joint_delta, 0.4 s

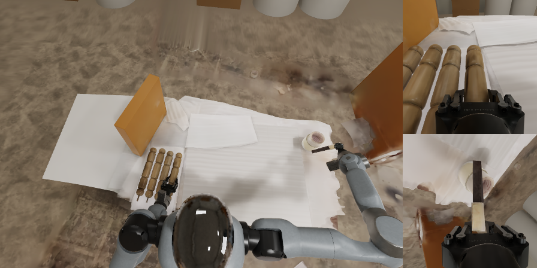R joints -79 -14 13 84 -26 4 -19, 505 -724 277, 65 -32 -69, 73 52 45, 27. L joints 115 -70 -24 -118 -15 14 -10, 324 204 39, 82 -11 -57, -14 -99 0, 49. Camera -16 3 1360, 45 3 -89, 7 -100 0

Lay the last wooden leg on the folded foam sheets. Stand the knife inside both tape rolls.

R225471707491328357554473 L499500500501500499500458
